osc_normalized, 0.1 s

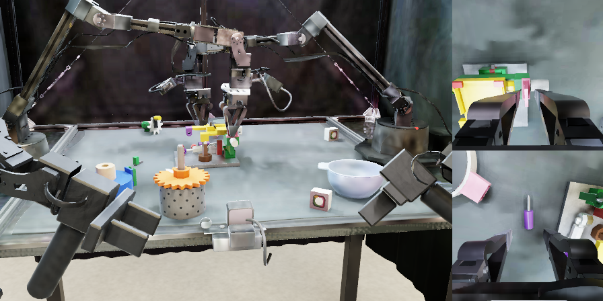R 196 31 70, -16 -3 -99, -97 -17 16, 41. L 4 -31 94, -2 2 -100, -100 -3 2, 16. Camera -1022 106 369, 95 -11 -30, -12 -99 0

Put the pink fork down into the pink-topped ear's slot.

[0.000, 0.000, 0.000, 0.000, 0.000, 0.000, -0.35, 0.000, 0.000, 0.000, 0.000, 0.000, 0.000, 0.47]
